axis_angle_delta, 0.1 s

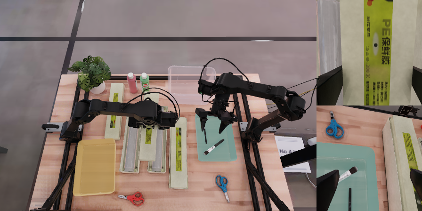R -18 -221 181, -71 20 -67, 5 97 24, 79. L 26 56 137, 24 3 -97, -5 -100 -4, 70. Camera -301 16 1025, 43 0 -90, 0 -100 0

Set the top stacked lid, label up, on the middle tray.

right rotation: 0.47 -0.80 0.38 0.1; gripper: 8.0
left position: -1.3 -3.6 -0.2; rotation: -0.97 -0.03 -0.23 1.9; gripper: 2.8
